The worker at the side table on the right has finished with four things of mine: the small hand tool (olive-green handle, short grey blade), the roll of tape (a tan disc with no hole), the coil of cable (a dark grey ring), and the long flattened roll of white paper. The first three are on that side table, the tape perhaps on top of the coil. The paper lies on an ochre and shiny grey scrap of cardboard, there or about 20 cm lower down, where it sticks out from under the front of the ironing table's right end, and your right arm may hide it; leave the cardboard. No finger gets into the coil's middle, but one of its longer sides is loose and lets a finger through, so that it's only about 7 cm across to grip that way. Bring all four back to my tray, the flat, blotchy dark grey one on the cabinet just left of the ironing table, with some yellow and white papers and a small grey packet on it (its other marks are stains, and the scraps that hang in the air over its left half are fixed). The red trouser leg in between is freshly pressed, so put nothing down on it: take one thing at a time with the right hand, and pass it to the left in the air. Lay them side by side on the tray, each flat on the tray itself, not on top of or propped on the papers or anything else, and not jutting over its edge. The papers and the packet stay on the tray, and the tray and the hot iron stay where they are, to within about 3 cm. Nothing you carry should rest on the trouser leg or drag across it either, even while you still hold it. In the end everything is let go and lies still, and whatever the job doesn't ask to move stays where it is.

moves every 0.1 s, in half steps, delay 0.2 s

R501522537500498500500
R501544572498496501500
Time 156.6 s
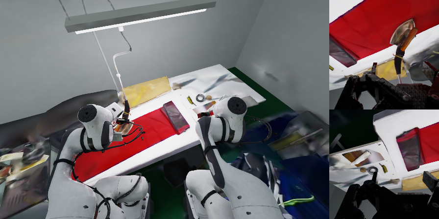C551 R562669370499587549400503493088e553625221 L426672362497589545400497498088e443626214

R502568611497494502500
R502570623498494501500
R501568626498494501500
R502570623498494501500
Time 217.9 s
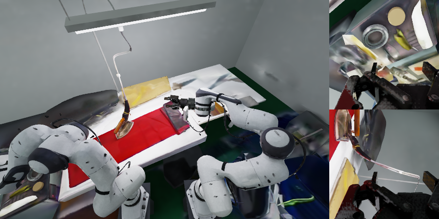C551 R493683414402509519490401492088e615636309 L261717294458591504491500400087e398620304

hold
hold
hold
hold
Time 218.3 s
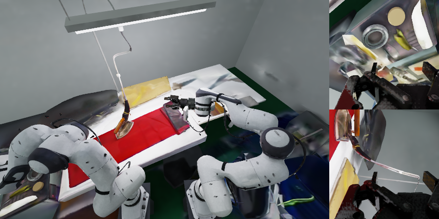C551 R493683414402509519490401492088e615636309 L261717294458591504491500400087e398620304

done
